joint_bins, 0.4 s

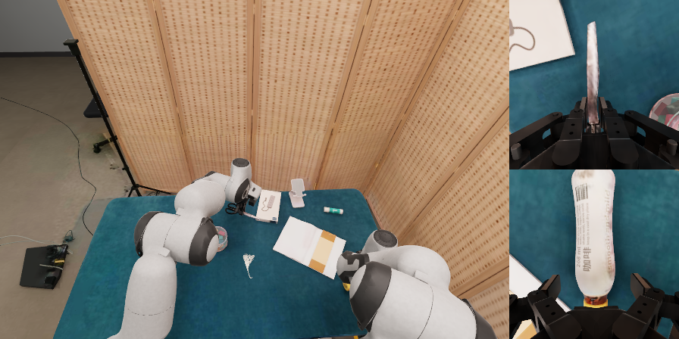R joints -15 -3 -17 -158 -18 161 11, 356 -462 93, 5 -13 -99, -94 -33 0, 85. L joints -12 38 -6 -94 4 131 47, 656 52 86, -1 0 -100, -94 35 1, 14. Camera -85 -6 1141, 70 0 -72, 3 -100 2

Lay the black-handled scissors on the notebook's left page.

128 128 128 128 128 128 128 253 104 121 131 131 125 118 55 0
